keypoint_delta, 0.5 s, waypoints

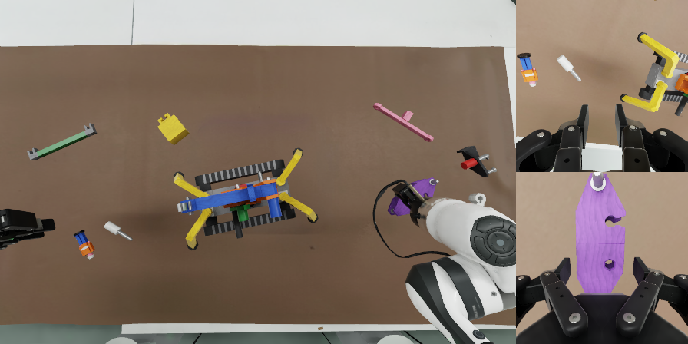R 411 716 -5, 19 97 16, 64 0 -76, 78. L -390 487 -48, 33 94 2, 85 -31 42, 29. Camera 748, 0 99 11, 100 0 0

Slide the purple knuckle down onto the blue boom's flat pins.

R503499503505499498497500504 L500500500496501498504499502
